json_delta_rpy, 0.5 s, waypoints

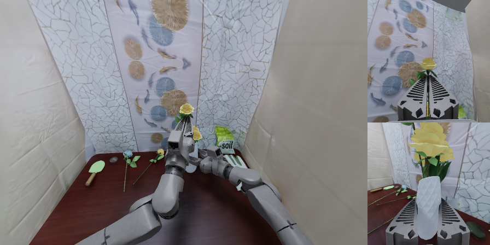R 451 -8 120, 74 63 -25, 65 -76 0, 74. L 411 14 362, 94 -18 29, -21 -98 6, 3. Base. Camera -118 26 647, 87 1 -50, 0 -100 -1

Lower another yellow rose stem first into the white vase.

{"right": {"position": {"x": -0.1, "y": 0.0, "z": -0.2}, "grip": 0.58}, "left": {"position": {"x": 8.3, "y": -5.0, "z": -73.2}, "rotation": {"roll": 0.0, "pitch": 0.3, "yaw": 0.1}, "grip": 0.00}, "base": {"forward": -0.2, "left": 0.1, "turn_left": 0.0}}
